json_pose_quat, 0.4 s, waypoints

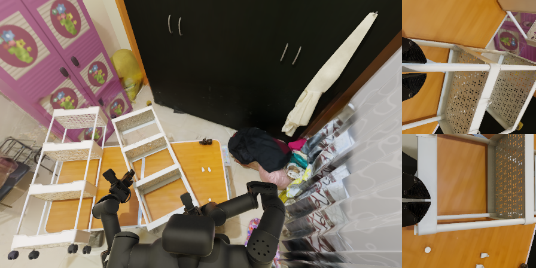R 239 32 242, 41 21 -89, 45 -89 0, 3. L 463 414 187, 74 5 -67, 41 -82 39, 14. Camera 26 -34 1446, 50 0 -87, 1 -100 0
{"right": {"position": [0.239, 0.032, 0.242], "rotation": [0.056, -0.944, -0.227, -0.232], "gripper": 0.003}, "left": {"position": [0.463, 0.414, 0.187], "rotation": [0.098, 0.869, 0.283, 0.394], "gripper": 0.014}}

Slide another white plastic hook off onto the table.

{"right": {"position": [0.245, 0.031, 0.248], "rotation": [0.056, -0.943, -0.225, -0.237], "gripper": 0.000}, "left": {"gripper": 0.000}}
